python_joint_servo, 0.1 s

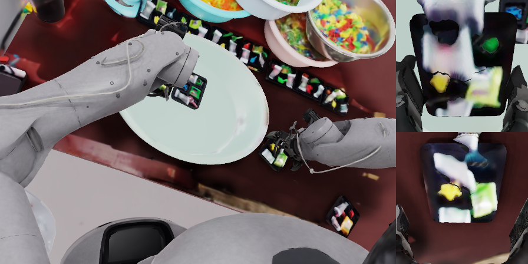R joints 36 -45 -85 -113 102 23 -20, 310 -379 43, 14 -16 -98, -75 -67 0, 120. L joints 19 -72 -12 -80 23 35 -65, 498 24 130, 32 -14 -94, -40 -92 0, 94. Camera 145 198 858, 25 -34 -91, -9 -94 33
right.servo_j([0.633, -0.792, -1.477, -1.968, 1.783, 0.407, -0.352])
right.gripper.move(0.120)
left.servo_j([0.329, -1.250, -0.211, -1.399, 0.401, 0.604, -1.131])
left.gripper.move(0.094)

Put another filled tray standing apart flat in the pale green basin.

right.servo_j([0.575, -0.796, -1.455, -1.939, 1.788, 0.387, -0.364])
right.gripper.move(0.113)
left.servo_j([0.382, -1.282, -0.193, -1.343, 0.412, 0.586, -1.072])
left.gripper.move(0.078)
